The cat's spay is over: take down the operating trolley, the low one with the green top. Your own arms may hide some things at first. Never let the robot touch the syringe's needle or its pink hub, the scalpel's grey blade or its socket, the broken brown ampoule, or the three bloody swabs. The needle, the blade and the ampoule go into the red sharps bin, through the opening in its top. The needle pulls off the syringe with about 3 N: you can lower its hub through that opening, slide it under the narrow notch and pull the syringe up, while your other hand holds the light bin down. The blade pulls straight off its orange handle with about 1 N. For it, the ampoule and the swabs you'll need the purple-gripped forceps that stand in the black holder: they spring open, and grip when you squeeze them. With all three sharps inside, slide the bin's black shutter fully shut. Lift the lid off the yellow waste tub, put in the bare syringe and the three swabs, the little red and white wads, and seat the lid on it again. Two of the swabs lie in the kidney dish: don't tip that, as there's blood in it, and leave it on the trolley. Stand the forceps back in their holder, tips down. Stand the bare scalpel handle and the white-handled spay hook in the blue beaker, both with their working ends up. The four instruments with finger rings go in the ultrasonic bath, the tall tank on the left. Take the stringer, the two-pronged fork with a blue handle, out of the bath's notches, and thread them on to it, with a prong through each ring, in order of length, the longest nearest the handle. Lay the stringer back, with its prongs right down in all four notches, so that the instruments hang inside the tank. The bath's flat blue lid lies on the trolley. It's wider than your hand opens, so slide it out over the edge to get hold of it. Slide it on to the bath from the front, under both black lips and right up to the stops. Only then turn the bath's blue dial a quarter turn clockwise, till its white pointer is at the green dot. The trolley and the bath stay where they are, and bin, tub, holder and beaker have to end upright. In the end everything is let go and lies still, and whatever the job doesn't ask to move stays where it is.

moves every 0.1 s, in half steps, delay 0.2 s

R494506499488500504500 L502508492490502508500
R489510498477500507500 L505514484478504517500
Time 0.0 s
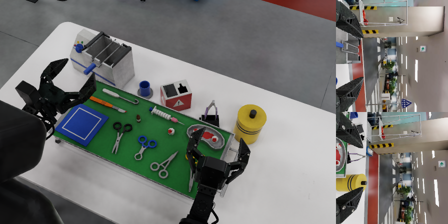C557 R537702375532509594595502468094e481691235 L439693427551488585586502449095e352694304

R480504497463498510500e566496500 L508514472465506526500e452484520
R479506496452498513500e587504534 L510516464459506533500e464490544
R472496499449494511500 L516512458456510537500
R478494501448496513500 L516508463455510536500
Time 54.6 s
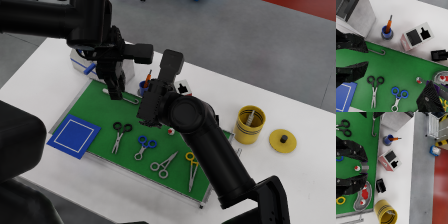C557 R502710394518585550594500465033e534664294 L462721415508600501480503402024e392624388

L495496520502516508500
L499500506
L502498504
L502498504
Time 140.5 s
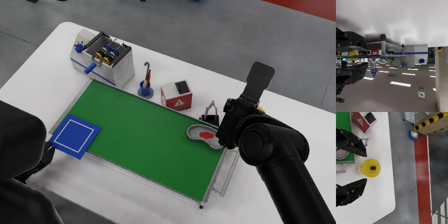C557 R555697384534573560586501450059e552639265 L413734378570500571500400500026e315669321

hold
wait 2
L499480502
L499460502
L490448524500504500496
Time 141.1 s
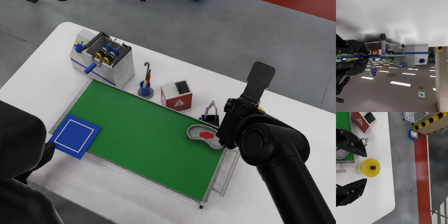C557 R555697384534573560586501450059e552639265 L414734379570500571500400500004e315668321

L479450546500508500496
L464448581503514499496
L454446601503518499496
L458448618504518500496
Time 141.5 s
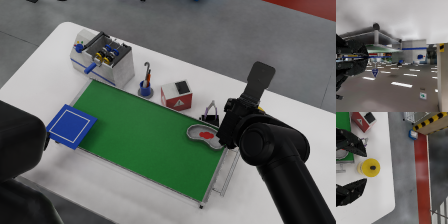C557 R555697384534573560586501450059e552639265 L410725385573501568500400501004e311659329

L471452616504516500496
L501466613504512500496
L526476614504506500496
L544484600
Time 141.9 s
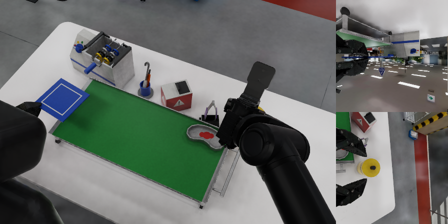C557 R555697384534573560586501450059e552639265 L404718406581502559501400502004e309646343

L549486589
L540490562
L525488543e520538498
L511494521
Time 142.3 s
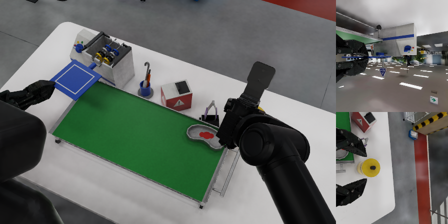C557 R555697384534573560586501450059e552639265 L412716424582501558501400501004e313655344

L501494510
hold
hold
hold
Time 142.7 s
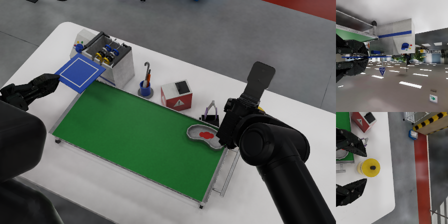C557 R555697384534573560586501450059e552639265 L414715428582500558500400500004e316659343

L509498508
L516500519501502498496
L519500523
L514504523
L518504525
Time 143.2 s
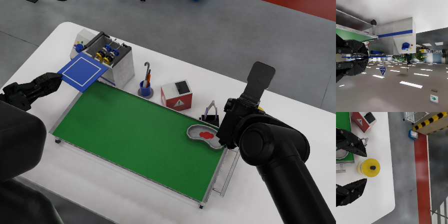C557 R555697384534573560586501450059e552639265 L416716430582500557500400500004e317661344

L518506528
L523500535
L525500539
L527498540
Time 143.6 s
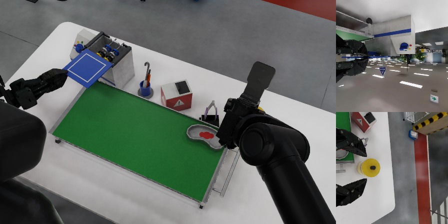C557 R555697384534573560586501450059e552639265 L419717435582499557500400500004e321666346

L527498540
L527500540
L527500540
L523500535
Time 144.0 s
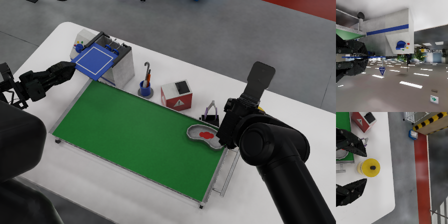C557 R555697384534573560586501450059e552639265 L425717443582499557500400500004e327670349

L520500529
L515500521
L511500516
L509500515
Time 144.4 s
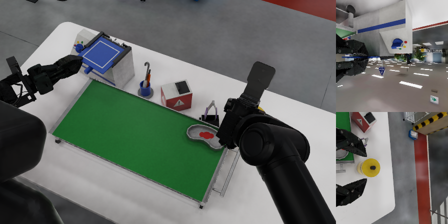C557 R555697384534573560586501450059e552639265 L429717449582499557499400500004e333673353

L511500513
L506500509
hold
hold
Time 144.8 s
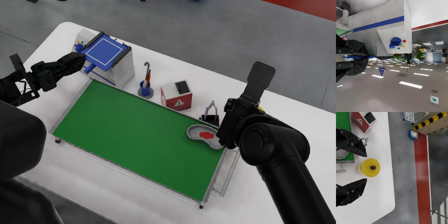C557 R555697384534573560586501450059e552639265 L431717451582499557499400500004e335673354

hold
L499500502500500500524
L499500502500500500524
L500500500500500500521
L501500498500500500509
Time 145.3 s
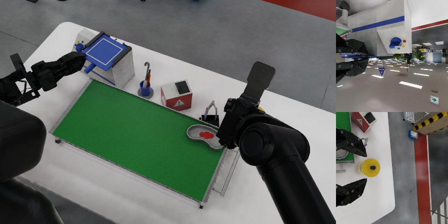C557 R555697384534573560586501450059e552639265 L431717452582499557499400500013e336673354

L484500488
L467502477
L454502483492494509500
L456498492484488518500
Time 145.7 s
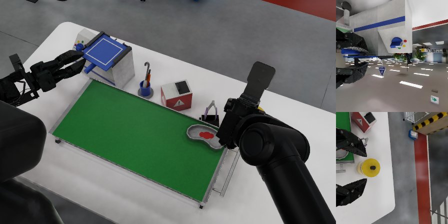C557 R555697384534573560586501450059e552639265 L429716450582499557499400500027e334672354

L462488500477484526500
L466488505471482532500
L470482510470482533500
L473482514467480534500
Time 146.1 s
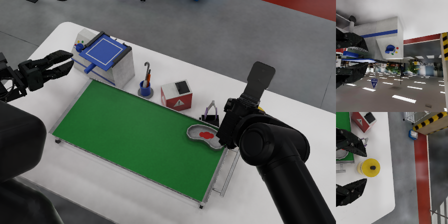C557 R555697384534573560586501450059e552639265 L420717450574521564514402515027e323664350

L481484519470482531500
L489482526474484527500
L498492541476484523500e541528530
L514502551476486520500e562544540
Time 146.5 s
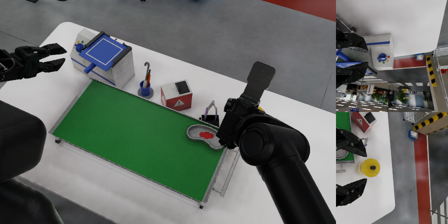C557 R555697384534573560586501450059e552639265 L414717453556553564534415541027e320657353

L516504547483490513500
L513496541490492508500
L504500521495496504500
L502496508
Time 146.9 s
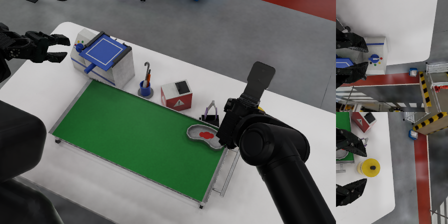C557 R555697384534573560586501450059e552639265 L415719461542569558540428557027e329662359

hold
hold
hold
hold
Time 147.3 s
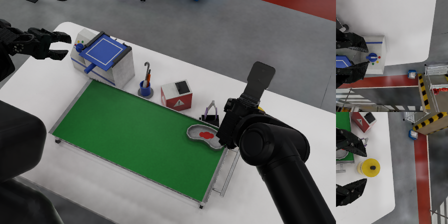C557 R555697384534573560586501450059e552639265 L415718463541571558540429558027e332663361

L505508510
L514518520499502502500
L517524522
L514522523
L510520518
L509516515
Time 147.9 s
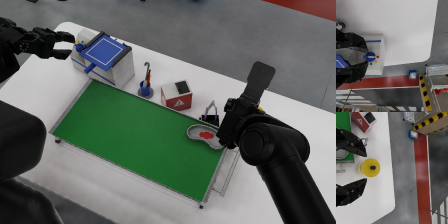C557 R555697384534573560586501450059e552639265 L418722466541571557541430558027e336665363

L506510509500500500472
L503504502500500500472
L502500501502500501481
L502500501502500501492
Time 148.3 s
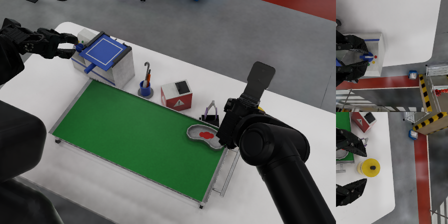C557 R555697384534573560586501450059e552639265 L419725469541571557541430558014e339666364

L502500501501500498492
L502500501501500498492
hold
L500500500509514512492
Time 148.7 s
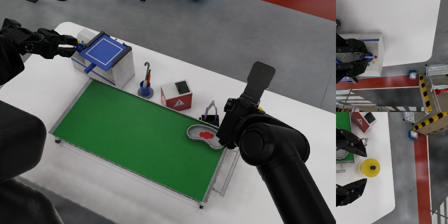C557 R555697384534573560586501450059e552639265 L419725469541571557542430558008e339666364

L500500500516528524492
L502500501525544536492
L502500501531556545492
L500500500537564551492
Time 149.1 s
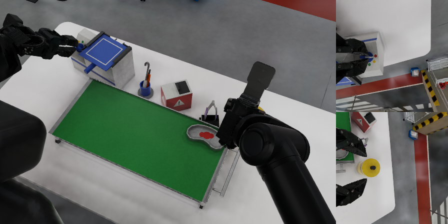C557 R555697384534573560586501450059e552639265 L419725469541571558557431544008e338664366

L500500500538566554492
L500500500538566554492
L500500500538566554492
L500500500533558549492
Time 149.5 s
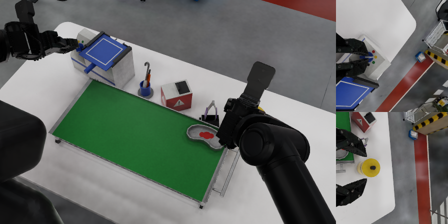C557 R555697384534573560586501450059e552639265 L419725469541570558589454493008e337656370

L500500500529552544492
L500500500522538532492
L500500500516526524492
L500500500509514512492
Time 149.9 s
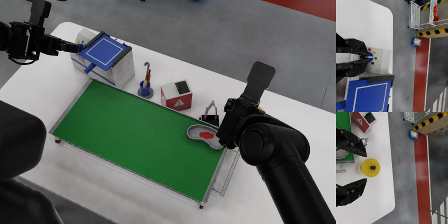C557 R555697384534573560586501450059e552639265 L419725469541570558586491449008e338651374

L500500500502504504492
L500500500500500500516
L500500500500500500516
L498498499500500500514
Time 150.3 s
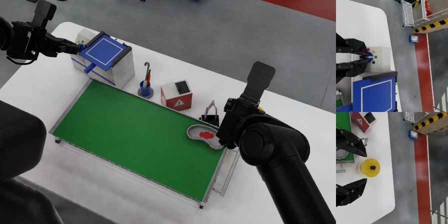C557 R555697384534573560586501450059e552639265 L419725469541571558581501442008e338649374

L498498499500500500506
hold
hold
hold
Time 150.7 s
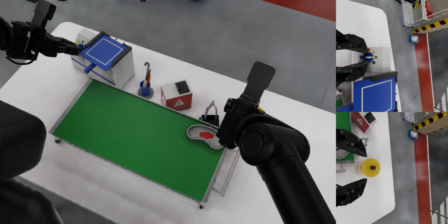C557 R555697384534573560586501450059e552639265 L419724469541571558581501442022e337649374

L491482485
L480464471
L466434456500500500537
L462416444500502500537
L465412450502502501529
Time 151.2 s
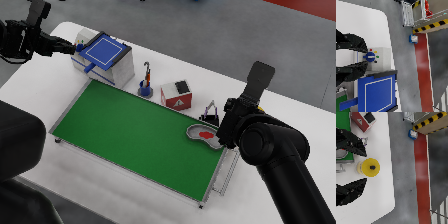C557 R555697384534573560586501450059e552639265 L416719464541571557582500442026e333646372

L469420455502500501511
L479440469
L485458482
L495482490
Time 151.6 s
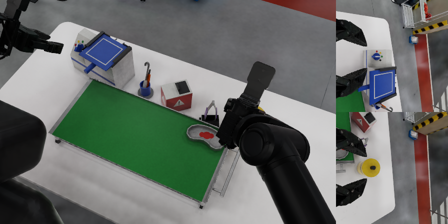C557 R555697384534573560586501450059e552639265 L409704455541571557581500442058e322637366

L498492499
hold
hold
hold
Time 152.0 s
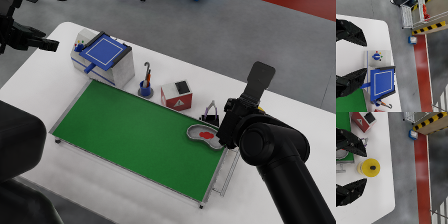C557 R555697384534573560586501450059e552639265 L408700453541571558581501442059e320634364

hold
hold
hold
hold
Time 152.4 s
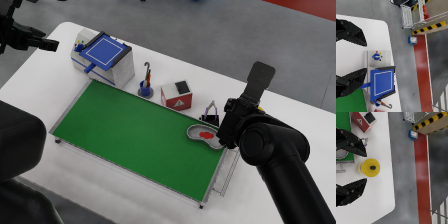C557 R555697384534573560586501450059e552639265 L408700453541571558581501442059e320634364

hold
hold
hold
hold
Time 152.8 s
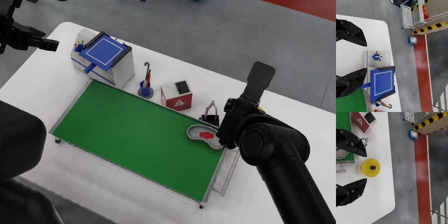C557 R555697384534573560586501450059e552639265 L408700453541571558581501442059e320634364

hold
hold
hold
hold
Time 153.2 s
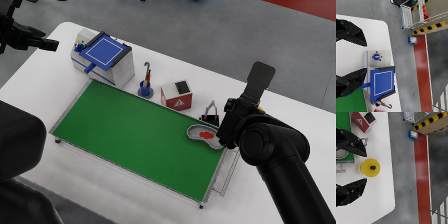C557 R555697384534573560586501450059e552639265 L408700453541571558581501442059e320634364

done
